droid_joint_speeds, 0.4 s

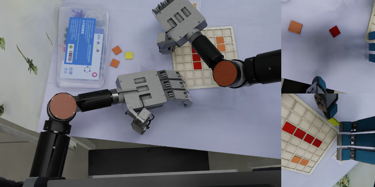R joints -33 93 142 60 -35 -56 -63, 530 -80 49, 2 -28 -96, -100 5 -4, 12, tips -100 -69 134, -90 -97 126, -59 -104 114, -34 -119 109. L joints -83 -111 -76 94 -49 -66 -102, 271 -3 33, -12 15 -98, 70 -69 -19, 142, tips -105 37 147, -155 202 129, -125 219 128, -95 235 127. Camera 85 36 907, 28 -1 -96, -4 -100 0

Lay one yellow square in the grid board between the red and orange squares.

[0.14, -0.05, -0.28, 0.15, 0.02, -0.13, 0.20, 0.92, 0.002, 0.000, 0.000, 0.000, 0.000, 0.000, 0.000, 0.000, 0.000, 0.000, 0.000, 0.000, 0.00, 0.00, 0.00, 0.00, 0.00, 0.00, 0.00, 0.02, 0.000, 0.000, 0.000, 0.000, 0.000, 0.000, 0.000, 0.000, 0.000, 0.000, 0.000, 0.000]
